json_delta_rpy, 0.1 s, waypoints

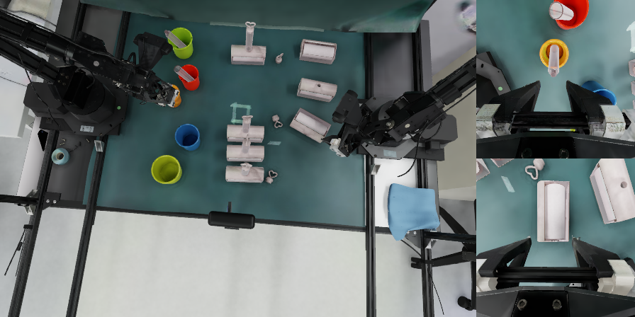R -40 -272 74, 23 45 -86, 89 -45 1, 65. L 4 235 136, 21 -7 -97, -29 -96 1, 40. Camera -315 -9 901, 20 1 -98, 8 -100 1

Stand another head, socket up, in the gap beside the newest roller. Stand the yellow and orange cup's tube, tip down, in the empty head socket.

{"right": {"position": {"x": 1.9, "y": 0.1, "z": -1.1}, "rotation": {"roll": -0.3, "pitch": 0.4, "yaw": 0.3}, "grip": 1.00}, "left": {"position": {"x": -0.7, "y": -0.5, "z": -0.5}, "rotation": {"roll": 0.0, "pitch": -0.2, "yaw": 0.0}}}
